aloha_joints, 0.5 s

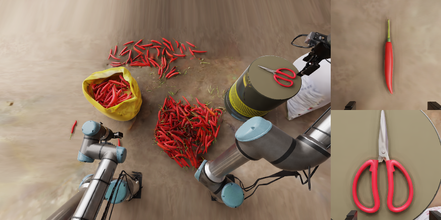R joints 51 -62 35 -62 -90 81, 587 -606 450, 0 0 -100, 87 -50 0, 88. L joints 82 -112 141 -119 -90 -15, 301 394 101, 0 -1 -100, -13 99 -1, 87. Camera 144 -4 1131, 32 6 -94, 2 -100 -6
[1.439, -1.948, 2.454, -2.078, -1.576, -0.255, 0.99, 0.884, -1.078, 0.603, -1.090, -1.570, 1.413, 1.00]

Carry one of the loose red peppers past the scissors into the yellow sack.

[1.411, -2.010, 2.543, -2.104, -1.576, -0.285, 0.54, 0.918, -1.140, 0.760, -1.184, -1.570, 1.437, 0.57]
